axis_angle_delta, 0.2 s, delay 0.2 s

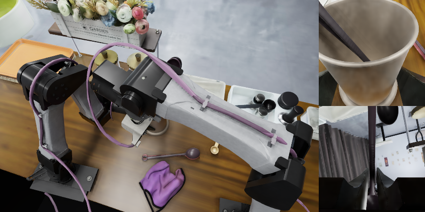R 249 23 274, 67 -5 -74, 28 94 19, 12. L 253 59 52, 0 -100 -6, -100 0 -1, 84. Camera -74 -32 694, 51 11 -85, 22 -98 0

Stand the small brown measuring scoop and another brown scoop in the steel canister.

right position: -0.3 2.2 -3.1; rotation: -0.65 -0.69 0.33 20.2; gripper: 0.0
left position: -0.1 0.1 -0.2; rotation: 0.28 0.96 0.07 1.7; gripper: 6.6
